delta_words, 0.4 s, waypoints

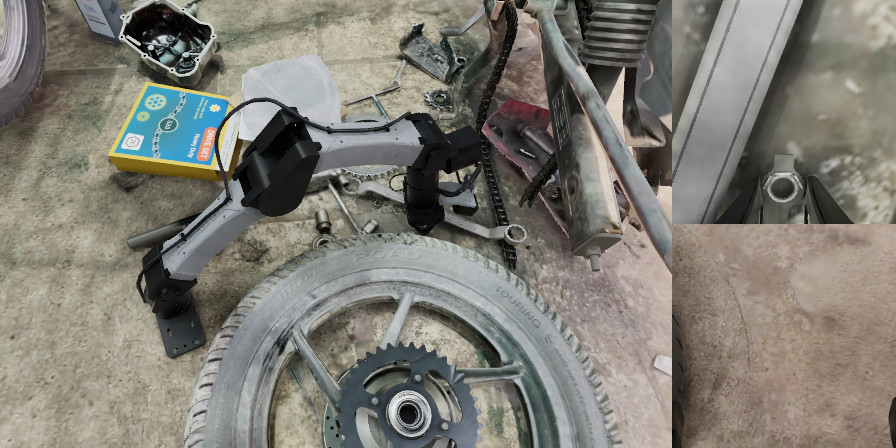R 305 470 -361, 42 88 21, 43 1 -90, 98. L 181 755 450, 17 98 -10, 3 -11 -99, 23. Camera 771, 0 86 51, 100 0 0

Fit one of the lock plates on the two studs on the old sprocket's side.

R right 0 tipaway 0 L left 8 up 10 away 1 tipnear 3 ccw 14 tipleft 2 close 5
